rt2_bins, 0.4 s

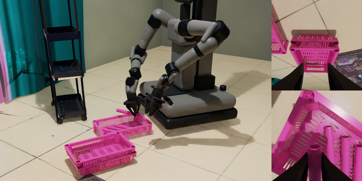R 336 99 116, -17 10 -98, 79 61 -7, 19. L 343 312 214, 44 6 -89, -13 99 0, 37. Camera 938 1688 881, -33 -88 -34, -93 36 0

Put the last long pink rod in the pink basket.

0 112 143 99 123 134 147 255 128 128 128 128 128 128 148
